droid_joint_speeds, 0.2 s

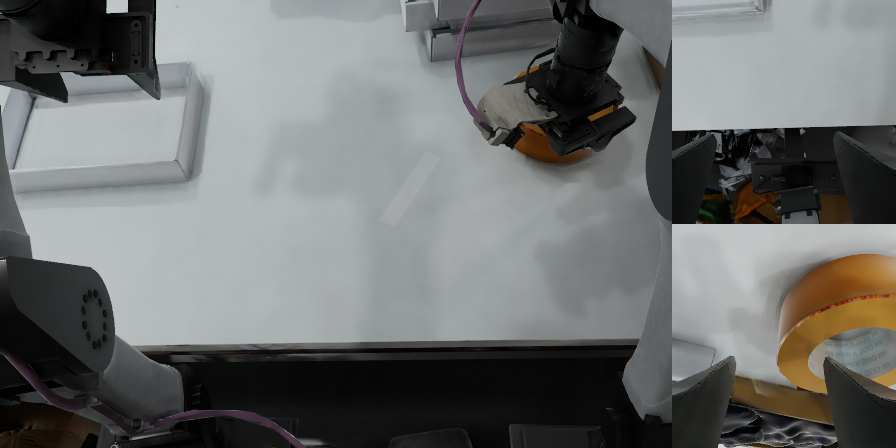R joints 6 114 92 -69 0 -112, 388 -218 82, -2 0 -100, 88 48 -1, 67. L joints 11 86 109 -88 5 9, 270 275 305, 45 1 -89, 1 -100 0, 87. Camera -128 6 721, 51 10 -86, 5 -100 -9

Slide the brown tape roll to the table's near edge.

[-0.04, 0.12, 0.19, -0.03, 0.00, 0.03, 0.24, 0.00, 0.00, 0.00, 0.00, 0.00, 0.00, 0.00]
